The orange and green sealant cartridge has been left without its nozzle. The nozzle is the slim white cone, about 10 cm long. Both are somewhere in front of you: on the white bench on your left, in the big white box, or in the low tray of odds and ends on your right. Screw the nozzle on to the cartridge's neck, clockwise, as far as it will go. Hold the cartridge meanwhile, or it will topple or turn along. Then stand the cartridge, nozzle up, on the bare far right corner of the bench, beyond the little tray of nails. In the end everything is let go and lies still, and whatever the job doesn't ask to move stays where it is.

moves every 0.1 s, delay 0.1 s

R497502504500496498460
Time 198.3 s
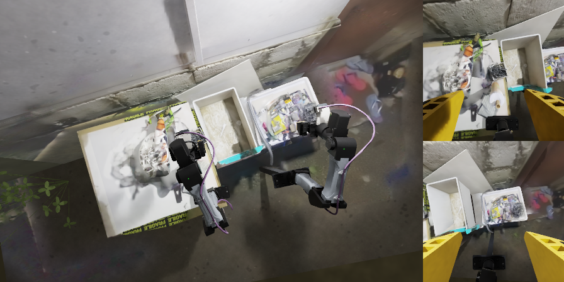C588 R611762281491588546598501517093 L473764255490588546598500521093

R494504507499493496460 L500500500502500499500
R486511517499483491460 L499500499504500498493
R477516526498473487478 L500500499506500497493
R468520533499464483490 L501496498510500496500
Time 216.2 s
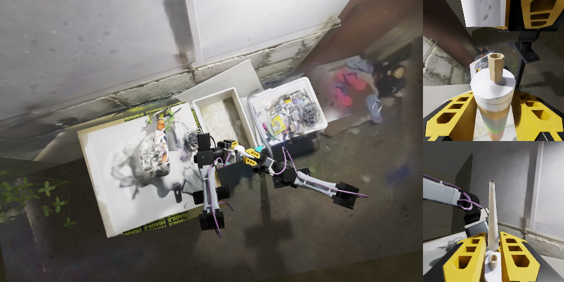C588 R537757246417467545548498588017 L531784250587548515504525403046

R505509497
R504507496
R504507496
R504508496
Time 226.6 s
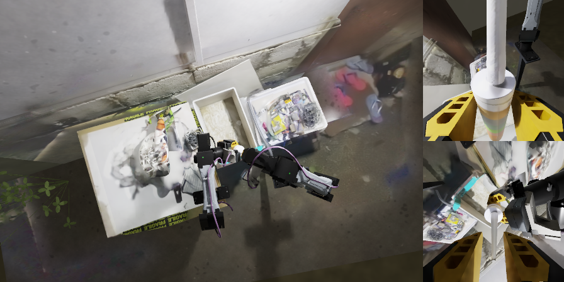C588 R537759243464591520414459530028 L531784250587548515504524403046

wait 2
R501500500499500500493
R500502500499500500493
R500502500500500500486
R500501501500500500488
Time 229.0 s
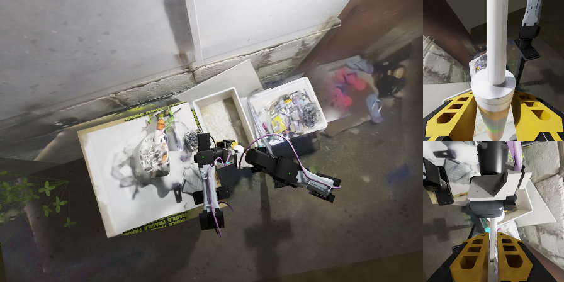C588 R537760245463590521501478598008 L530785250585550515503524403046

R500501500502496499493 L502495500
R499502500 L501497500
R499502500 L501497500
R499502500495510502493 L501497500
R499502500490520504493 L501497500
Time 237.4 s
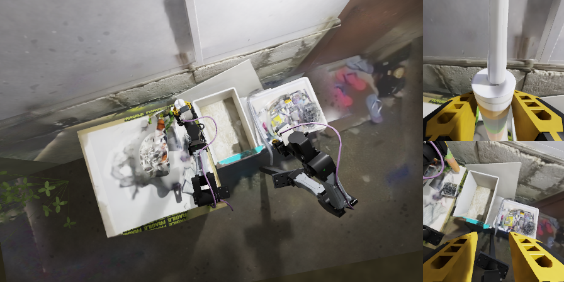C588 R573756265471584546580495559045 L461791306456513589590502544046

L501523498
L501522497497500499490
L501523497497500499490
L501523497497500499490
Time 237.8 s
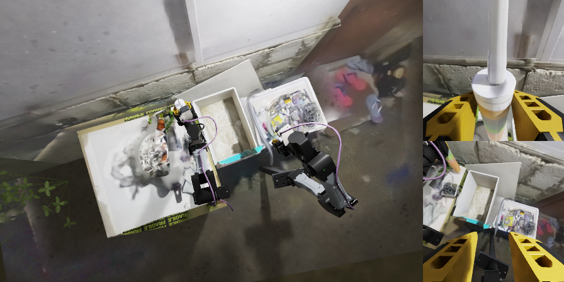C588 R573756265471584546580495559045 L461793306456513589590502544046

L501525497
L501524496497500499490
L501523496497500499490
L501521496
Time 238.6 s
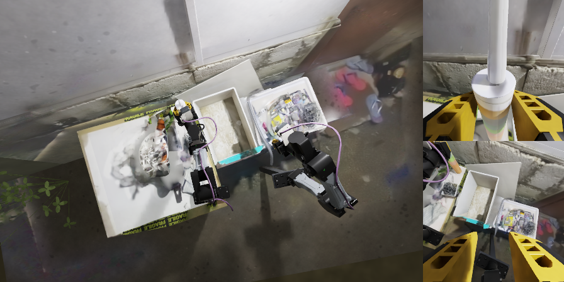C588 R573756265471584546580495559045 L461796307456512589590502544046

L501518496496500499490
L501518496496500499490
L501517497496500499490
L500511498
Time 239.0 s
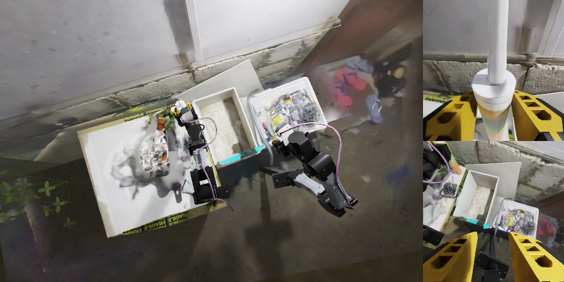C588 R573756265471584546580495559045 L461798306456513589590502544046

L500510498
L501510498497500499490
L501510499497500499490
L501510499497500499490
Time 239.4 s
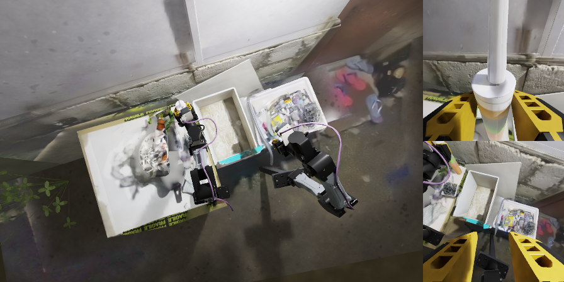C588 R573756265471584546580495559045 L461798306456512589590502544046

L500510499496500499490
L500510499496500499490
L500510499496500499490
L500509499496500499490
L500509499496500499490
L500509499496500499490
L501509499496500499490
L500509499497500499490
L500509499497500499490
L500509499497500499490
L501508499497500499490
L500508499497500499490
L500508499497500499490
L500506499497500499540
L501505499497500499540
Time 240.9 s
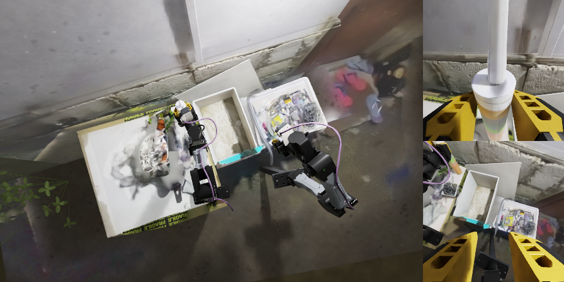C588 R573756265471584546580495559045 L461798306456512589590502544049

L500501499498500500536
L500484500503500501505
L499475502506500502500
L499472503508500502500
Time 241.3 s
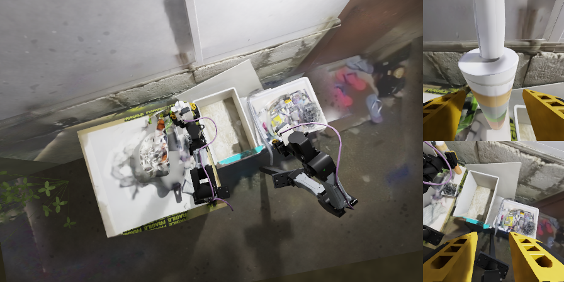C588 R573756265471584546580495559045 L462805305456522587590505544088

L501466500510500503500
L503462497511500503500
L508457485512500503500
L511452477512500503500
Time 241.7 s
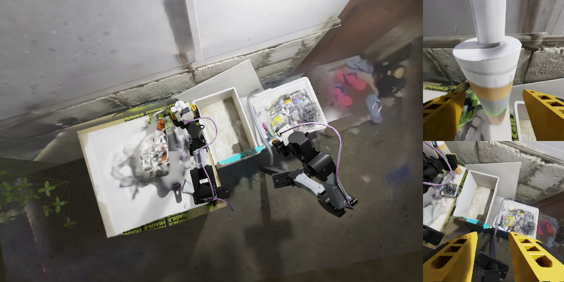C588 R573756265471584546580495559045 L462807303456526586590505544088

L512449481513500503500
L511449485514500503500
L509456486513499503500
L507461485511499503500
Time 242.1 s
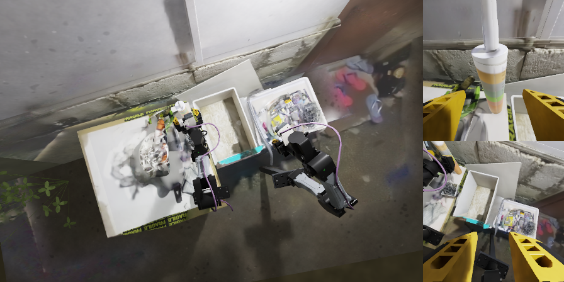C588 R573756265471584546580495559045 L466803296458525587590505542088

L506460488512498503500
L504459490513498503500
L503461492513498503500
L502462493512498502500
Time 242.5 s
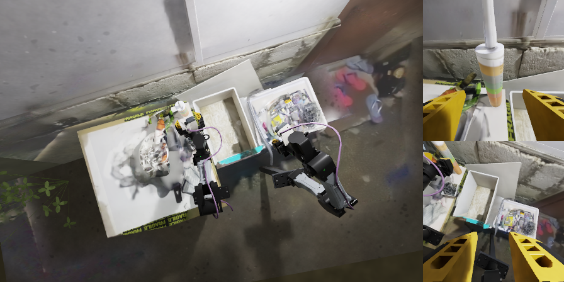C588 R573756265471584546580495559045 L468802292458525587590506542088

L502461493512498502500
L503461493512499502500
L503462493512499503500
L502464496512499503500
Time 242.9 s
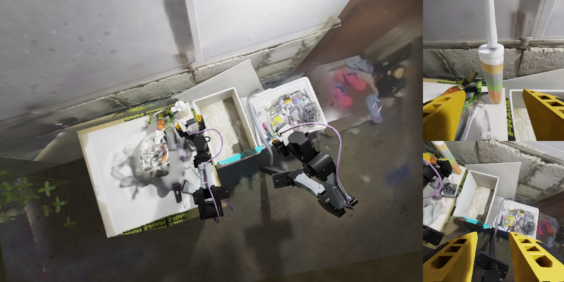C588 R573756265471584546580495559045 L469800289457525587590506543088

L501466498512499502500
L500465500512499502500
L500465500512498503500
L500464500513499503500
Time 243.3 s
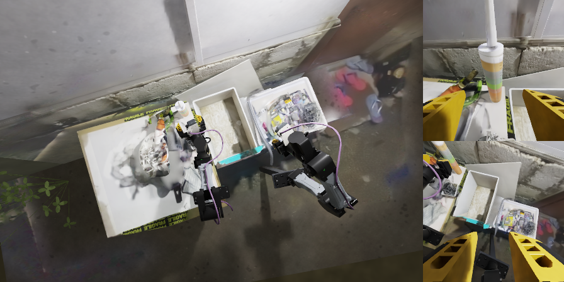C588 R573756265471584546580495559045 L469801289458526587590506542088

L500463500513499503500
L499466500512499502500
L499474501510499502500
L500483502507499501500
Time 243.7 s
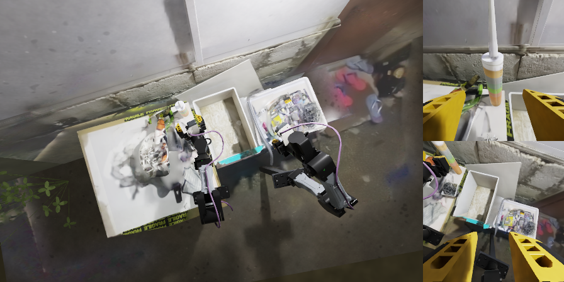C588 R573756265471584546580495559045 L469795288457520588590504543088

L500490502505500501500
L500494502
L499497501
hold
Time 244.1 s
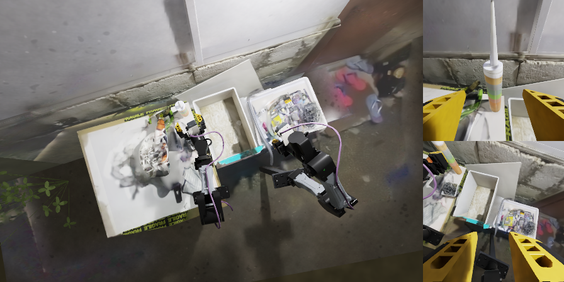C588 R573756265471584546580495559045 L469791289456514589590503544088

L500503501
L500503501
L500504500
L500504500
L500504501
L500504501
L500504500
L500503500
L500503500
L500503500
L500503500
L501502500
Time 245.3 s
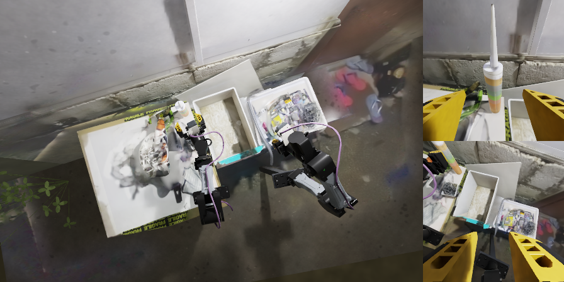C588 R573756265471584546580495559045 L469791289456514589590503544088

hold
hold
hold
hold
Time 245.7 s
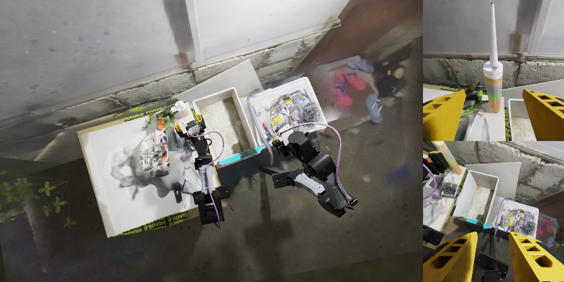C588 R573756265471584546580495559045 L469791289456514589590503544088

hold
hold
hold
hold
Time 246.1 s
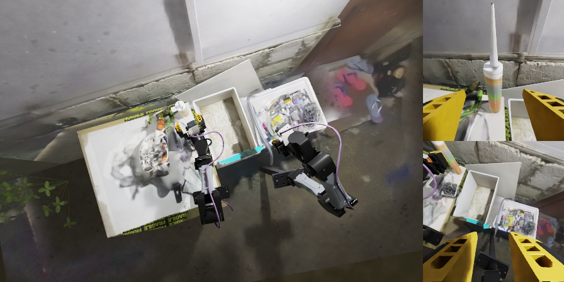C588 R573756265471584546580495559045 L469791289456514589590503544088

hold
hold
hold
hold
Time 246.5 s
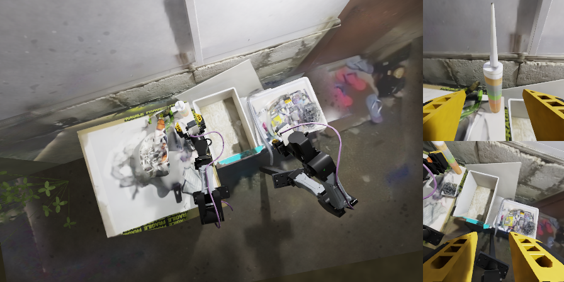C588 R573756265471584546580495559045 L469791289456514589590503544088

done
